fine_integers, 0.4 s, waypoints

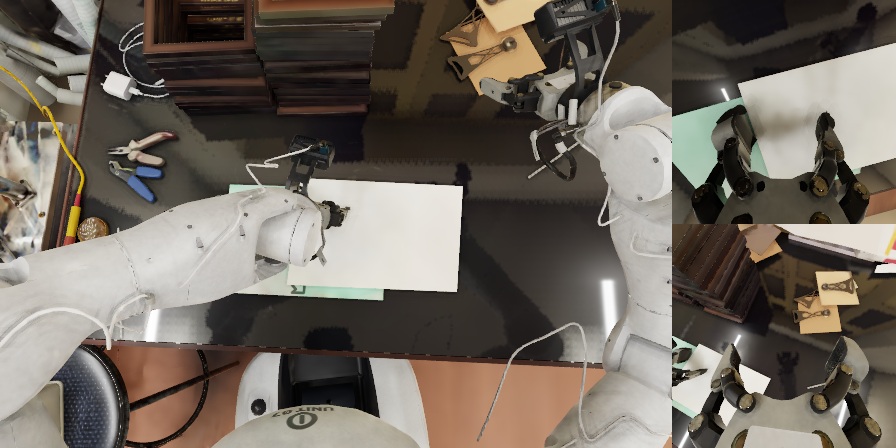R 560 -342 230, 78 23 -58, 27 -96 -2, 120. L 436 -38 16, 33 -23 -91, -36 -93 10, 86. Camera 252 -47 775, 19 -2 -98, -9 -100 0
55991,-34196,22982,-26521,-3507,-13516,12020,43598,-3792,1621,28735,-5017,5597,8559

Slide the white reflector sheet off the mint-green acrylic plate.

55991,-34196,22982,-26521,-3507,-13516,12020,43385,-4994,1500,28668,-5286,5457,8464
